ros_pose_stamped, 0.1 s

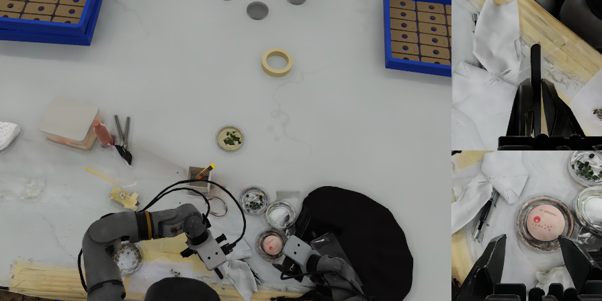R 210 -187 46, 26 61 -75, 91 -41 -2, 56. L 170 -14 44, -46 -38 -81, -64 77 0, 10. Camera 39 -40 1030, 42 2 -91, 11 -99 2
right_pose: {position: {x: 0.2103, y: -0.1872, z: 0.0464}, orientation: {x: -0.788, y: -0.503, z: -0.292, w: 0.202}}
right_gripper: {position: 0.0555}
left_pose: {position: {x: 0.1699, y: -0.0143, z: 0.0439}, orientation: {x: 0.326, y: -0.892, z: 0.105, w: 0.294}}
left_gripper: {position: 0.0102}

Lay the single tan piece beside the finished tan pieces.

right_pose: {position: {x: 0.2060, y: -0.1912, z: 0.0534}, orientation: {x: -0.754, y: -0.563, z: -0.270, w: 0.203}}
right_gripper: {position: 0.0461}
left_pose: {position: {x: 0.1825, y: -0.0146, z: 0.0554}, orientation: {x: 0.363, y: -0.867, z: 0.134, w: 0.315}}
left_gripper: {position: 0.0040}
